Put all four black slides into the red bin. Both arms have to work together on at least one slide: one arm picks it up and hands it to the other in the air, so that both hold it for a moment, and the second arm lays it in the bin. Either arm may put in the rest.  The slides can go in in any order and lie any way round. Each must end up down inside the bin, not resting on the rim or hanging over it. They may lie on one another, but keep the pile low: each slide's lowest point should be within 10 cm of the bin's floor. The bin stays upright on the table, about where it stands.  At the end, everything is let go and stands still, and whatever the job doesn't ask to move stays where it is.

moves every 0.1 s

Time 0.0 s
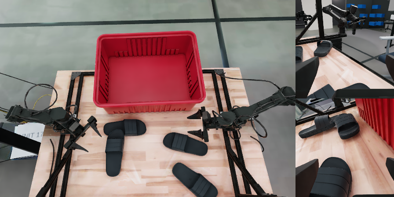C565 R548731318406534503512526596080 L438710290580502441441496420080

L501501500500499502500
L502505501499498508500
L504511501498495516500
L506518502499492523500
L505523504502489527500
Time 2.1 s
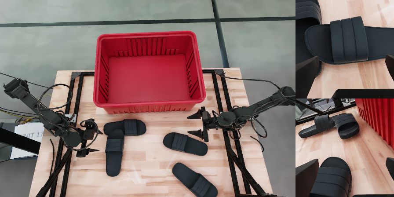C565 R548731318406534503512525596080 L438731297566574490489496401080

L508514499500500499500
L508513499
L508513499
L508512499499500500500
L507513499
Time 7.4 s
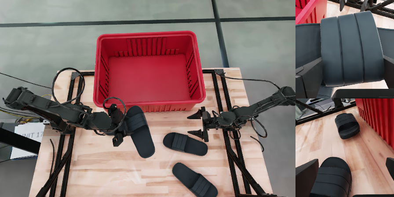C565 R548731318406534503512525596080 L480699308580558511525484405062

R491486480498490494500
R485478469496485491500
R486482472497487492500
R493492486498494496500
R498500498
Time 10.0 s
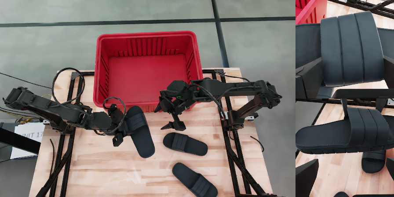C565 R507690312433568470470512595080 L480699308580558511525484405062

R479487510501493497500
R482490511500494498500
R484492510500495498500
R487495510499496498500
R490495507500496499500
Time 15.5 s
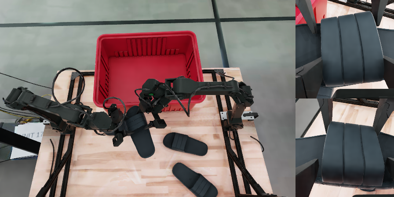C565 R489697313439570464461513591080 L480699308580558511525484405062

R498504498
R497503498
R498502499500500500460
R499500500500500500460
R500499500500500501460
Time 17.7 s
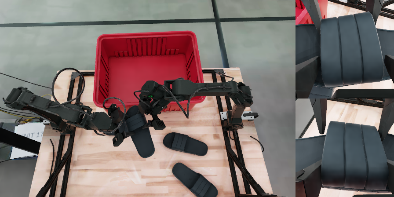C565 R489698312439571465462513592062 L480699308581558512525484405078

hold
R503497501 L495496500
R505494502 L491492498
R507492504 L488490498
R507491504 L488491499
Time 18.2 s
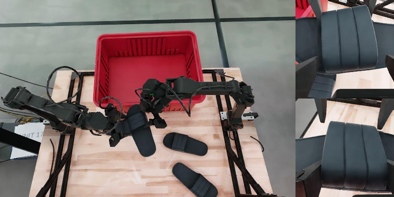C565 R490697313439571465463514592062 L477697308580558511525484404080

R507491503 L488491499
R507491504 L488490499
R507491504 L488490499
R505493504 L491492499
R502497502 L495497499
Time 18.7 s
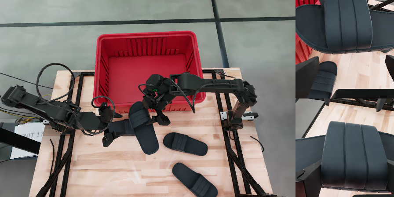C565 R493692315439571465463514592062 L472692307581558512525484404080

L499498500
hold
hold
hold
hold
R499500509500502500490
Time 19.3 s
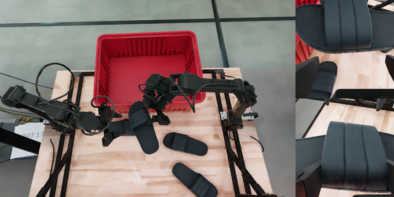C565 R493692315439571465463513592062 L471692307581558512525484405080

R498498534501508501490
R498496567501516503490
R503494593501522504490
R512493607501525504490
R522492607501526504490
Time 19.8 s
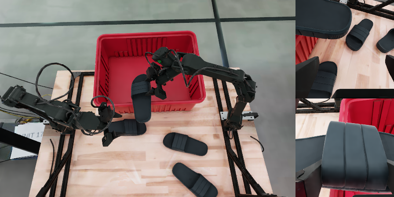C565 R495690355428568488494511599062 L471692307581558512525484405080

R528492597502524504490
R529494577502519503490
R521497548501512501490
R509498519500505501490
R502498503
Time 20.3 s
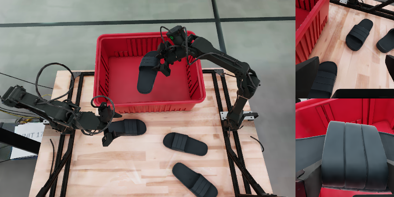C565 R504688383424565507516509598062 L471692307581558512525484405080

hold
hold
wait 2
R496506504500499500490
R484522514500496501490
R472542526501493502490
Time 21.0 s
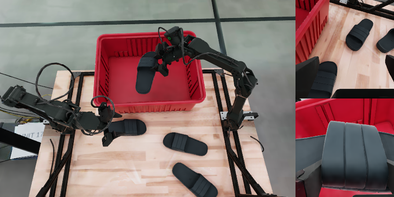C565 R500693386423564504513510599062 L471692307581558512525484405080

R465561536502490503490
R466575537502489504490
R473579535502489506490
R481576529502490506490
R489563521501492505490
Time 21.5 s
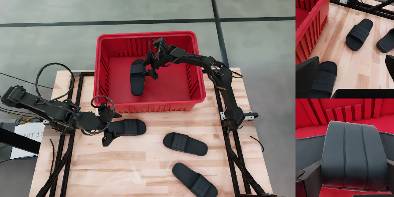C565 R487731401419558491495508600062 L471692307581558512525484405080

R495541512501495503490
R498516505
R499502501
R500498500
hold
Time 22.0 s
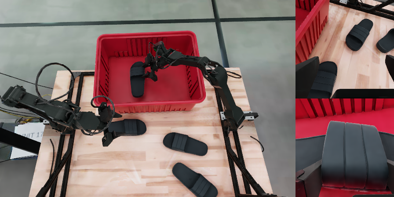C565 R487738403418556489492508599062 L471692307581558512525484405080

hold
hold
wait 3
R499505500
R500509501
R500512500
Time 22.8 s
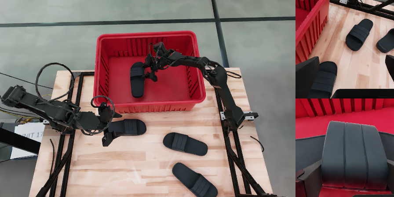C565 R486739403418556489492507599062 L471692307581558512525484405080

R500512499
R500507499
R500505500
R500504501
R500504500500500500518
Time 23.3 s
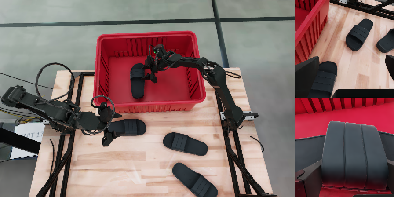C565 R487743403418556489492507599062 L471692307581558512525484405080

R500503500500500500518
R500502500500500500516
hold
R504497500
R507492501
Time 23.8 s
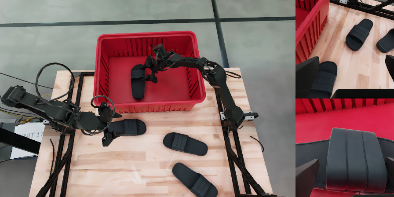C565 R487742403418556489491507599079 L471692307581558512525484405080

R509488501
R509489501
R508489501
R505494501
R502499500
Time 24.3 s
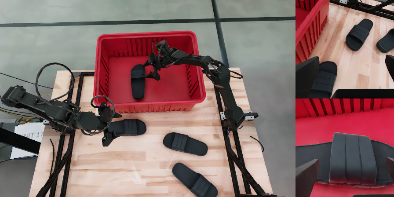C565 R490736404417555489492507599079 L471692307581558512525484405080

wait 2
R501502500
hold
R497494493502498500500
R490476474508492500500
R484452447516484501500
R484433423523478502500
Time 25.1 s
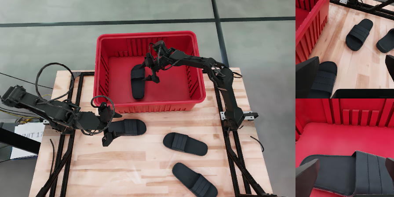C565 R486723389419556484476493597079 L471692307581558512525484405080

R492424406527474504500
R505423399528473505500
R517429402527474506500
R526440414524477506500
R528456435519481505500
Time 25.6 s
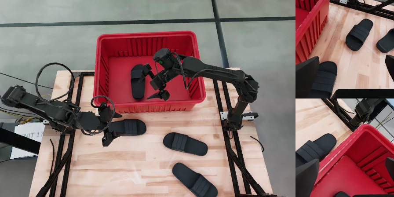C565 R492687343422557474442450564079 L471692307581558512525484405080

R521475460512488503500
R509491485505495501500
R501500498
hold
hold
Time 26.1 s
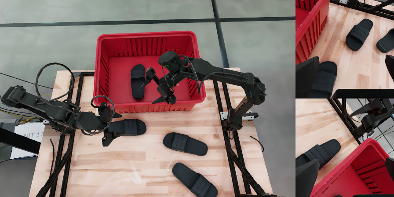C565 R495683337423557472438445556079 L471692307581558512525484405080

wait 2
R504516491499499495500
R518554469499495481500
R543596445500490463500
R573615433503485451500
R595607439507483449500
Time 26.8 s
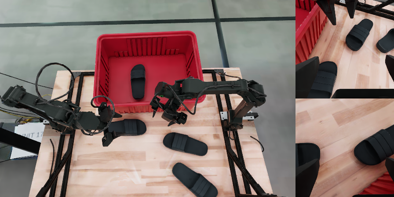C565 R518719315467588465411484543079 L471692307581558512525484405080

R597580457509483456500
R570546478508488472500
R530517492504495489500
R506504499
hold
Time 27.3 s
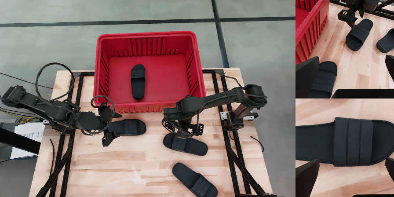C565 R541735307503596471405512530079 L471692307581558512525484405080

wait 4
R499506499
R498512499499501500500
R498515498499502500500
R498515498
R498512498499502500500
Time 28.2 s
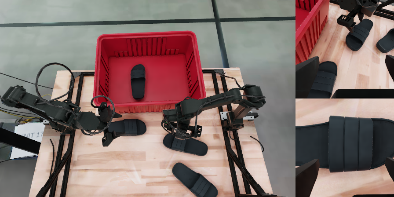C565 R540741307502596470406511532079 L471692307581558512525484405080

R499512497
R500512496
R500513496
R500512496
R500510497
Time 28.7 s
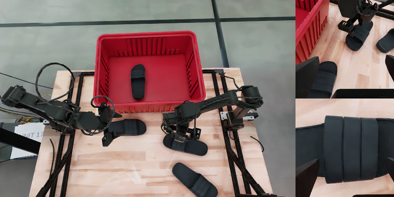C565 R540746305501595470406512533079 L471692307581558512525484405080

R500509497
R500508497
R500508498
R500505499
R500504499
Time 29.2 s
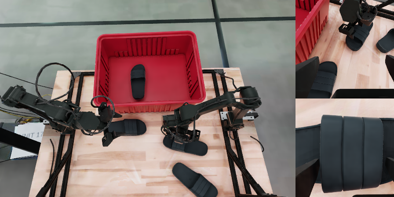C565 R540750304501595470406512533079 L471692307581558512525484405080

R500504499
R500503499500500501460
R500501499500500500460
R500500500500500500460
R500500500500500500460
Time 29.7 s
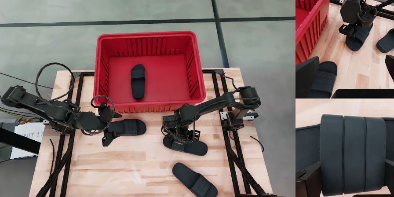C565 R540751304501595470406512533060 L471692307581558512525484405080

R500500500500500500460
R500501500500500500460
R499494499
R500488500
R500484500
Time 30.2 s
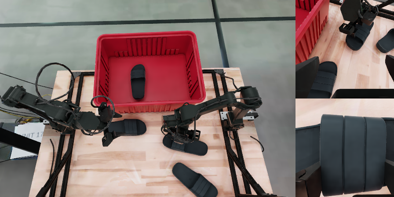C565 R540748304501595470406511533060 L471692307581558512525484405080

R500488500
R500495499
R499498500
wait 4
R491495501500501504490
R468479506499503513490
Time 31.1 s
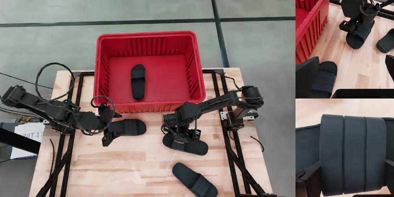C565 R537744304497595469406508534060 L471692307581558512525484405080

R440454514497506525490
R420424526496509537490
R414393538497511546490
R422365550500511551490
R443346557503511553490
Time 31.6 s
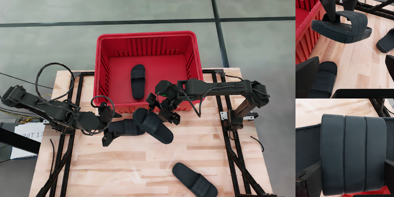C565 R502705318439573470424456548060 L471692307581558512525484405080

R474404535503507532490
R491403533505507530490
R503379537507507536490
R517360541510508541490
R526389527510506533490
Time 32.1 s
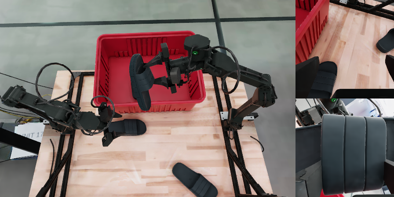C565 R497638340402515487481414548060 L471692307581558512525484405080

R519438513506504519490
R508476505502502507490
R501496501
hold
hold
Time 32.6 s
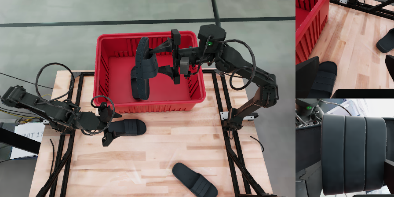C565 R500627343401505490491411545060 L471692307581558512525484405080

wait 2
R496507505499501498490
R485530524494504491490
R473563548488509481490
R470595570481513472490
R479618583475517467490
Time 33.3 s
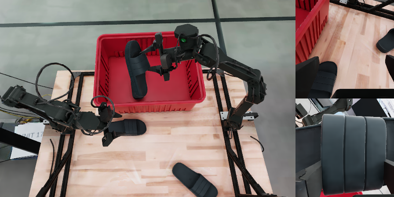C565 R491656364405532500475426563060 L471692307581558512525484405080

R496631588471520465490
R515638585468522464490
R533633575467523467490
R544620560468522471490
R548601543472520476490
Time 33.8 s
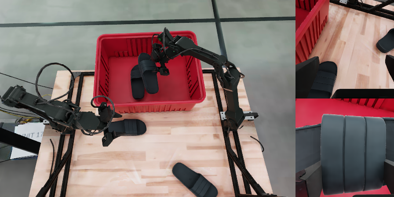C565 R502715399436577501478481596060 L471692307581558512525484405080

R542575528478515482490
R527544513486509489490
R510517504494503495490
R501503500
hold
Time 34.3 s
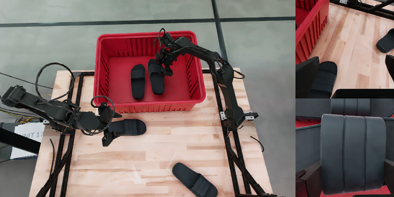C565 R514735406451587492491504600060 L471692307581558512525484405080

hold
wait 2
R500505500
R500511500
R500511500
R500511499
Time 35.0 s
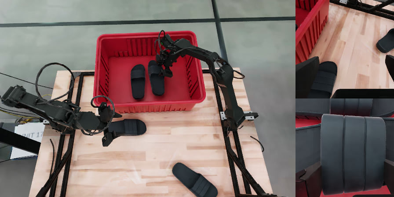C565 R514739406451587492491504600060 L471692307581558512525484405080

R500507499
R500505500
R499503500500500500521
R499502499500500500521
R500502499500500500518
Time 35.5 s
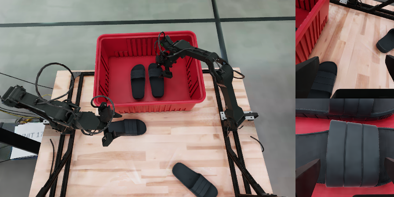C565 R514741406451587492491504600077 L471692307581558512525484405080

hold
R502495500
R503489500
R504485501
R504485500
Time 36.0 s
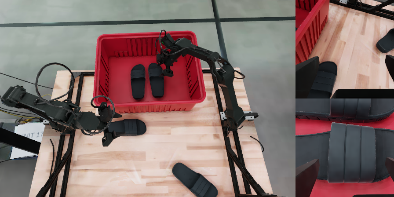C565 R515737406451587492492504600079 L471692307581558512525484405080

R505486500
R504489500
R501494500
hold
hold
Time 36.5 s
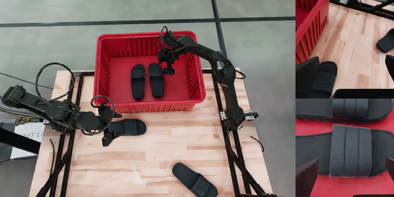C565 R516733406451587492492504600079 L471692307581558512525484405080

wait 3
R497495492501498500500
R487479473503494500500
R478460447507488499500
R475446425510483500500
R481440411511481501500
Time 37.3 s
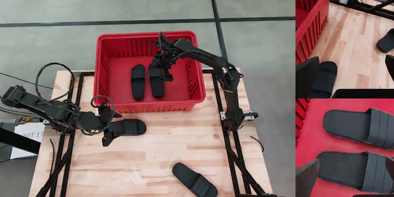C565 R508716383452587492473494596079 L471692307581558512525484405080

R491441408511481501500
R502448415509482502500
R509458434508486502500
R509475460505492501500
R504490484502497501500
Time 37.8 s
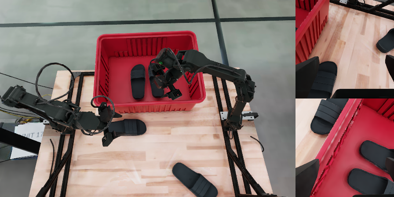C565 R509695351452587492451481585079 L471692307581558512525484405080

R501499497
hold
hold
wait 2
R499502497
R497504486499499498500
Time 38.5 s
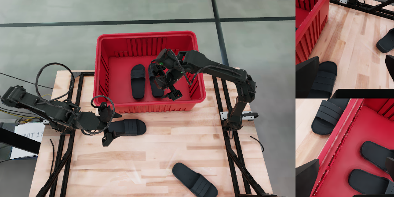C565 R509695351451587492451481585079 L471692307581558512525484405080

R494510473498498496500
R494515459497497494500
R495520446496496492500
R497524436497496490500
R502527427498495489500
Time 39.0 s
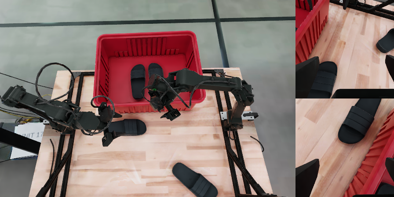C565 R507704324464592485444491582079 L471692307581558512525484405080

R509530421499495488500
R518531418501494488500
R526531417503494489500
R535531418504494489500
R543531423506494490500
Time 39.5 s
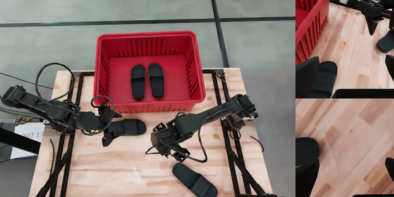C565 R518718287482597486436499576079 L471692307581558512525484405080

R549530429507494492500
R553528437508494493500
R554526446508495495500
R553523455508495497500
R551520464508495499500
